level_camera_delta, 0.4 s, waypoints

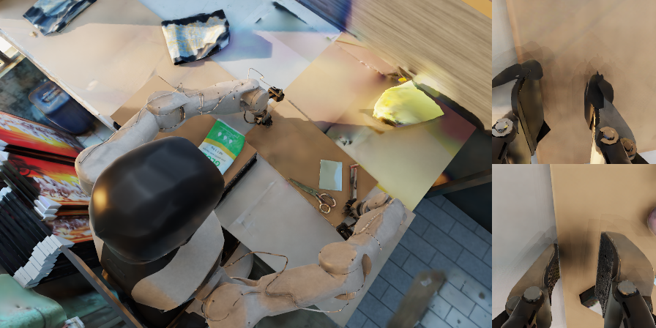R 409 1183 136, -18 98 8, -68 -18 71, 27. L 86 1178 518, 25 97 -2, 68 -20 -70, 27. Camera 1198, 0 96 27, 100 0 0

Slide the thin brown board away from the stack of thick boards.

R495495498500500500499 L502499495501500501499
